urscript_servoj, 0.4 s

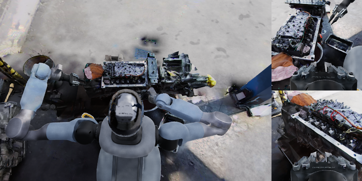R joints -9 24 -45 132 73 -31 16, 393 -20 657, 47 62 -63, 80 -61 -1, 24. L joints 96 -6 -74 -95 -41 14 84, 385 351 773, 16 -69 -71, -97 -23 0, 23. Camera -182 -42 1813, 46 2 -89, 7 -100 1
servoj([-0.1657, 0.4165, -0.7886, 2.3077, 1.2693, -0.5376, 0.2716]) # right
rq_move(197) # right
servoj([1.6820, -0.1038, -1.2922, -1.6511, -0.7129, 0.2512, 1.4669]) # left
rq_move(197) # left

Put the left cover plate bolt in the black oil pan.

servoj([0.1055, 0.7988, -0.7423, 2.2410, 1.8104, -0.7250, 0.8149]) # right
rq_move(195) # left
